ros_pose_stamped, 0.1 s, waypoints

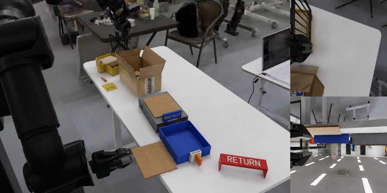R 259 -234 53, 100 -5 1, -1 0 100, 31. L 543 476 178, 29 8 -95, 27 -96 0, 8. Camera 39 -869 761, 34 75 -56, 91 -42 0
right_pose: {position: {x: 0.2591, y: -0.2337, z: 0.0525}, orientation: {x: 0.511, y: 0.485, z: 0.489, w: 0.514}}
right_gripper: {position: 0.0308}
left_pose: {position: {x: 0.5426, y: 0.4759, z: 0.1776}, orientation: {x: -0.979, y: -0.137, z: -0.151, w: 0.020}}
left_gripper: {position: 0.0082}

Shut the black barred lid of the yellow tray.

right_pose: {position: {x: 0.2594, y: -0.2339, z: 0.0526}, orientation: {x: 0.514, y: 0.485, z: 0.485, w: 0.515}}
right_gripper: {position: 0.0301}
left_pose: {position: {x: 0.5235, y: 0.4714, z: 0.1778}, orientation: {x: -0.965, y: -0.135, z: -0.223, w: 0.030}}
left_gripper: {position: 0.0021}
